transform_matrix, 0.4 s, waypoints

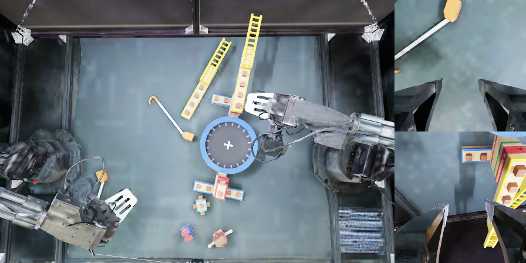R 151 -196 171, 27 -7 -96, 21 98 -1, 44. L -120 221 102, 13 12 -98, 65 -76 -1, 45. Camera 0 -7 853, 11 1 -99, 0 -100 -1
right matrix: -0.939 0.211 0.273 0.151 0.200 0.977 -0.069 -0.196 -0.281 -0.010 -0.960 0.171; gripper: 0.044
left matrix: 0.748 0.651 0.125 -0.120 0.641 -0.759 0.119 0.221 0.172 -0.009 -0.985 0.102; gripper: 0.045

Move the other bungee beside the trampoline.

right matrix: -0.939 0.210 0.273 0.151 0.199 0.978 -0.068 -0.196 -0.281 -0.010 -0.960 0.171; gripper: 0.045
left matrix: 0.887 0.365 0.284 -0.114 0.350 -0.931 0.104 0.336 0.302 0.007 -0.953 0.088; gripper: 0.052
